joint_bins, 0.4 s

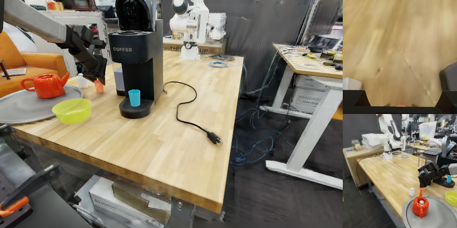R joints 23 149 121 -19 0 0, 581 242 43, 64 27 -72, 38 -92 -1, 35. Camera 130 -445 323, 73 46 -51, 54 -84 2

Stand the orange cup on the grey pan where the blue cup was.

128 127 128 128 129 128 96
